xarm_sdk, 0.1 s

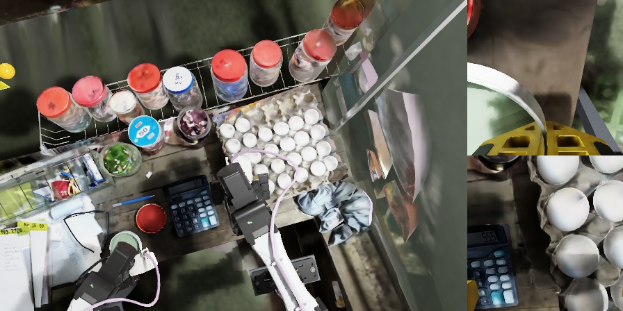R 323 -237 207, 32 4 -95, -8 -99 -7, 94. L 163 128 69, 2 -11 -99, -99 -16 0, 1. Camera 350 -231 1235, 4 -1 -100, -24 -97 0
right.set_servo_cartesian([322.6, -237.4, 207.5, -175.6, -18.5, -5.9])
right.set_gripper_position(842)
left.set_servo_cartesian([163.1, 128.1, 68.9, 179.9, -6.7, -80.6])
left.set_gripper_position(12)

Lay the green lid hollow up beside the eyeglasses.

right.set_servo_cartesian([314.2, -249.2, 197.3, -185.7, -13.7, 2.2])
right.set_gripper_position(850)
left.set_servo_cartesian([159.6, 138.0, 49.4, 180.1, -0.2, -84.7])
left.set_gripper_position(3)
